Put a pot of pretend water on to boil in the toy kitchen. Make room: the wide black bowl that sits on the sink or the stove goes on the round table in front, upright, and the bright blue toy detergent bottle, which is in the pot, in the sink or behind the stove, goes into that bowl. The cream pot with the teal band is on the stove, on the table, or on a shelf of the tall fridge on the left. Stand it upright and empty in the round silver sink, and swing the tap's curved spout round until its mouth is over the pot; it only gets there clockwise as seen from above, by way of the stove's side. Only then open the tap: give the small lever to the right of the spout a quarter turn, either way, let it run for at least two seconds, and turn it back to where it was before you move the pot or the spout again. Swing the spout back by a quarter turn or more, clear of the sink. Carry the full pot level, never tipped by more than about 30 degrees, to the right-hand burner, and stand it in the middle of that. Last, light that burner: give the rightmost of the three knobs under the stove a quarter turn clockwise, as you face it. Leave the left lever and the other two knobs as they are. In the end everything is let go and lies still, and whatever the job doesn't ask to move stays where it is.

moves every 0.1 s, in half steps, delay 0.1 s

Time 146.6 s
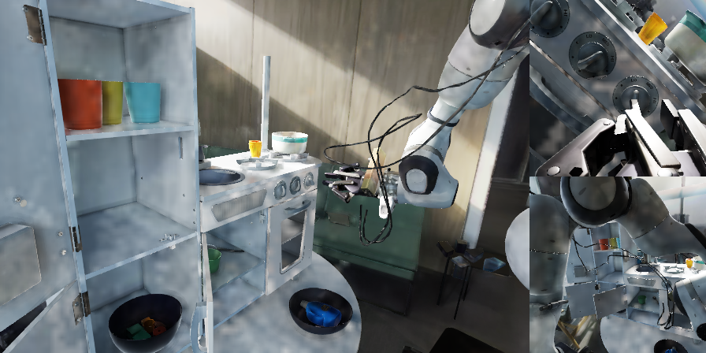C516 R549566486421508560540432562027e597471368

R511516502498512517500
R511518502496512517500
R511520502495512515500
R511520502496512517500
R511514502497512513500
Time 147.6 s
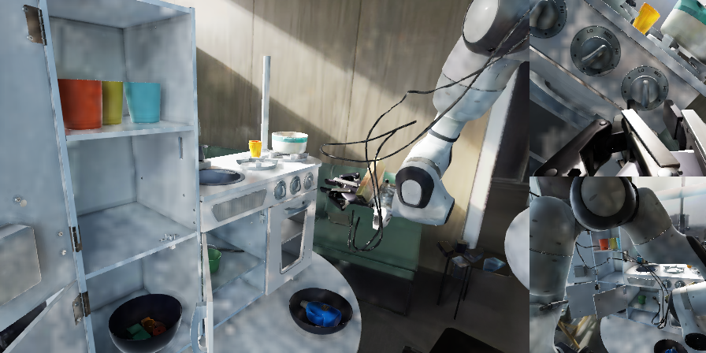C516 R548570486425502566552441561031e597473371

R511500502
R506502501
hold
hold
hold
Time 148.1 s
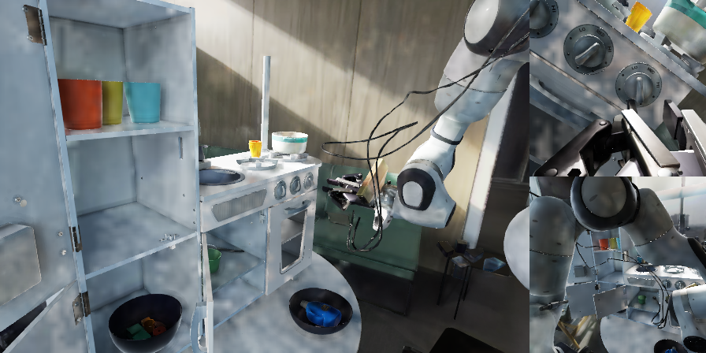C516 R550570486426500567555442560031e598473371

hold
hold
hold
hold
R485500514
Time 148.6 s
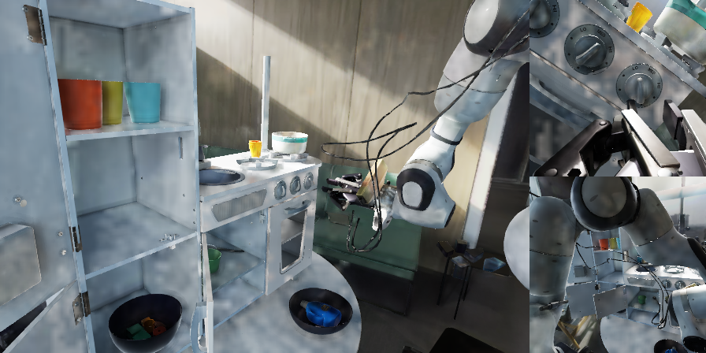C516 R550570486426500567555442560031e598473371

R472500522
R464502531
R468504530
R470508533
R474510532
R476510532497500495500
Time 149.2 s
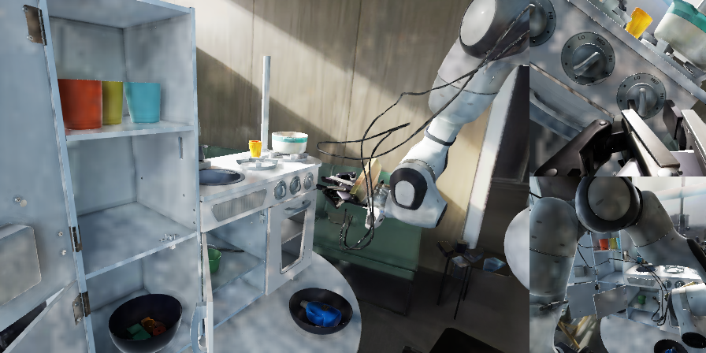C516 R546569488426498567556442559031e597474372

R476510532497500495500
R476510530497500495500
R478510529497500495500
R479510527497500495500
R483510524
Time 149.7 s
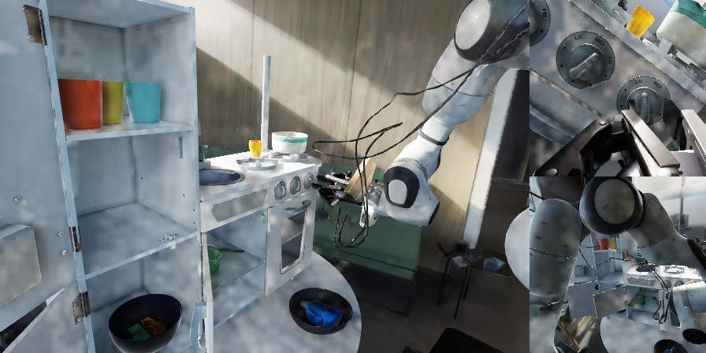C516 R542569491426498567555441559031e596476374

R486510521
R491510516
R493510514497500497469
R493508514497500497469
R493508514497500497473
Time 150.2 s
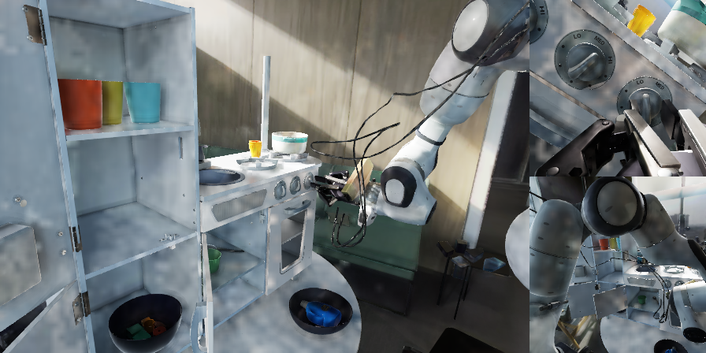C516 R542570492426498567555441559017e595476375

R492506512497500497482
R496504509497500497492
R496504509497500497493
R496504509497500497493
R496504509497500497493
R496504509
R496504509
R496504509
R496504509
R496504509485500507493
R496504509473500518493
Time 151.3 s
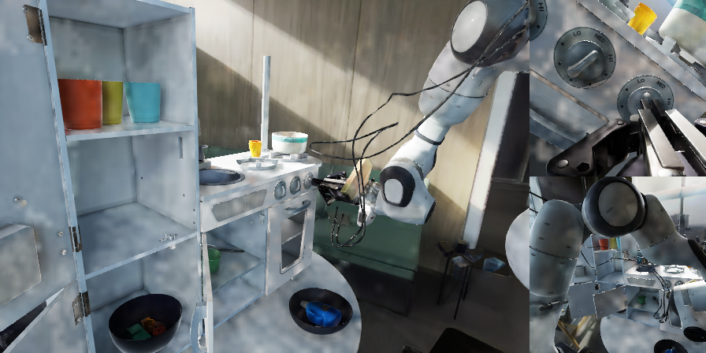C516 R541570493426499567555441560007e595477375

R496504509446500543493
R495504507426500563493
R495504507407498580493
R495504507398498588493
R495504507395496591493
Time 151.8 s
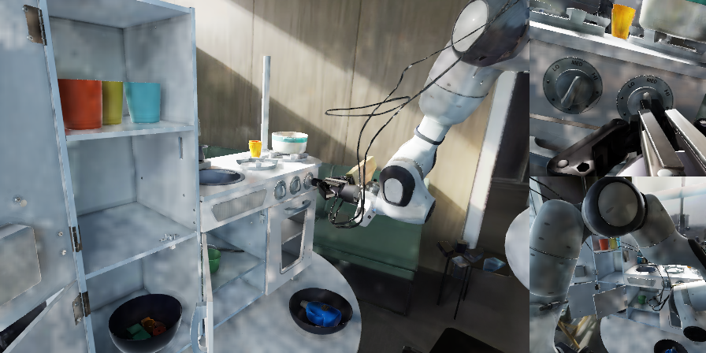C516 R542570493427499568567486573007e596476375

R493504506395496593493
R493504506402494587493
R493504504411494579493
R493504504430494563493
R493504504445494549493
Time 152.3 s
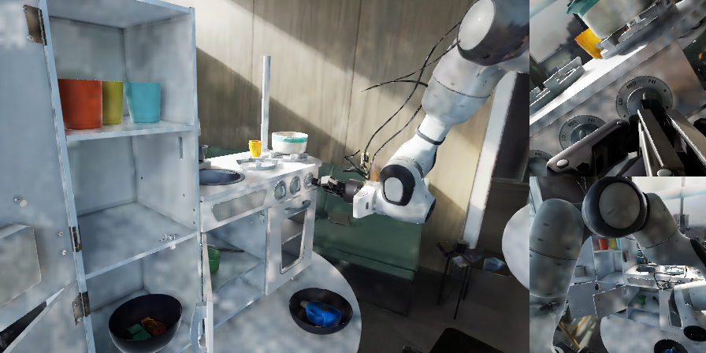C516 R542570494427499569554562557007e598477375

R491504504466494530493
R490502502479494517493
R490502502490494508493
R490502502493494506493
R490502502495494503493
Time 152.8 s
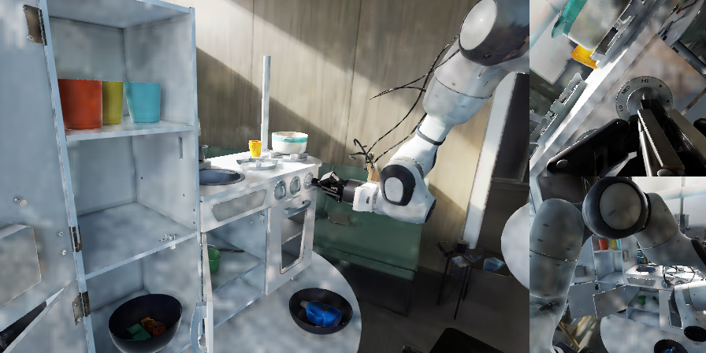C516 R542570494428500569542579545007e599477375

R490502502497494503493
R490502502497494503493
R490502502497494503493
R490502502497494503520
R490502502497494503520
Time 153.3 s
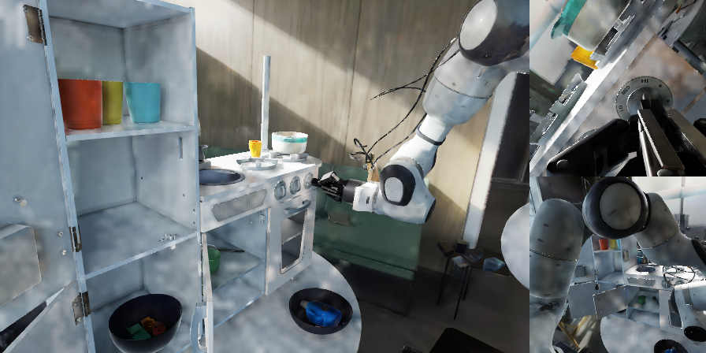C516 R542570494428500569542579545007e599477375

R490502502496494501519
R498502500498496500509
R504500499
R507498496
R505498495
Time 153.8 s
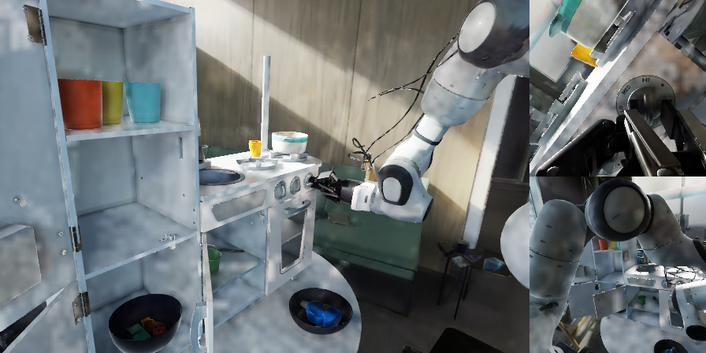C516 R540570494426500567540580545026e599478376

R503498495
R501498496
R499498496
R499498496
R499498496
R513498483
R527498472
R543490456
R552478448
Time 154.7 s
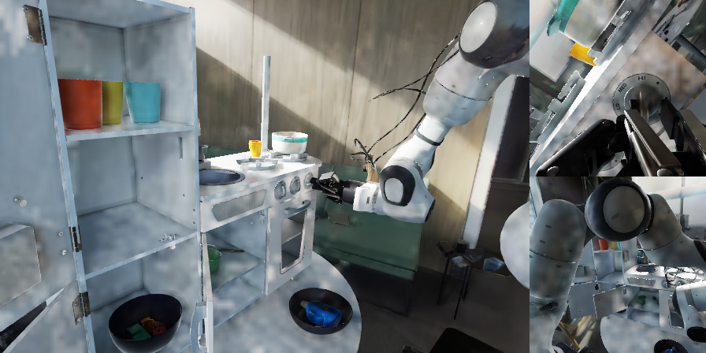C516 R542571493426501567541580544026e600477376

R547472451
R553452443
R557434434
R547442445
R532454458
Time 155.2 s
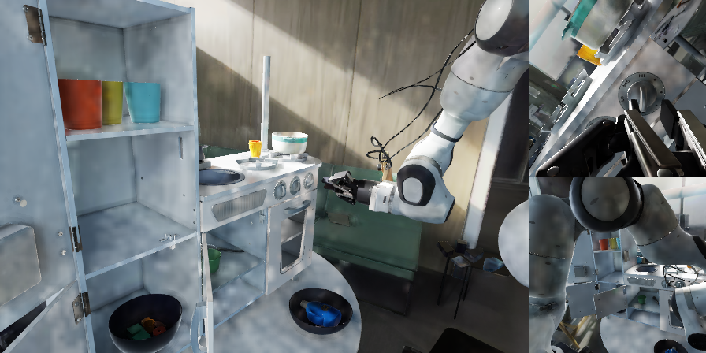C516 R551567487426501567541580544026e602473370

R516470470
R504482479
R503490485
R503490487
R504490491
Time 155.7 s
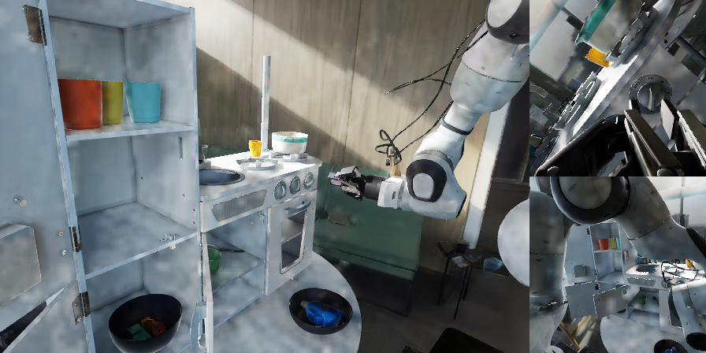C516 R553564483426501567541580544026e602469365

R503492493
R501494496
R498496498
R496500501
R496502501
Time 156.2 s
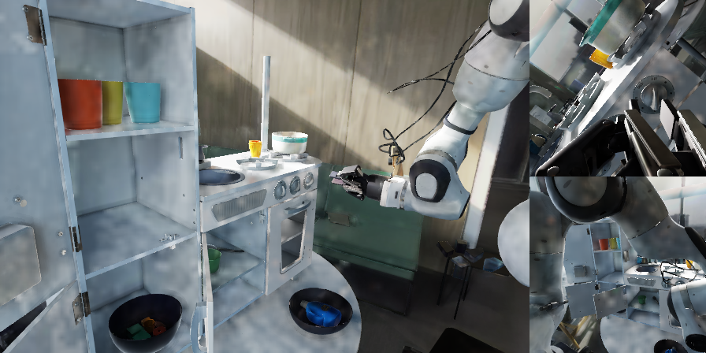C516 R554562482426500567540580545026e602469364

R498502502
hold
R501502504
R501502504
hold
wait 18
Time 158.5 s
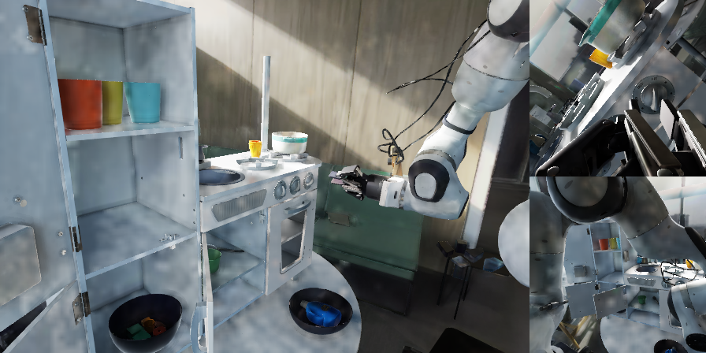C516 R554563482426500567540580545026e602469364

done
